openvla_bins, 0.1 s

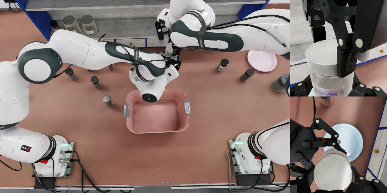R 142 -249 952, 1 34 94, -22 -92 33, 72. L 145 -233 1005, 37 -69 62, 92 36 -14, 71. Camera 1045, -1 -35 -94

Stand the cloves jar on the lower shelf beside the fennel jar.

128 128 128 127 128 128 246 128 128 128 128 128 128 89
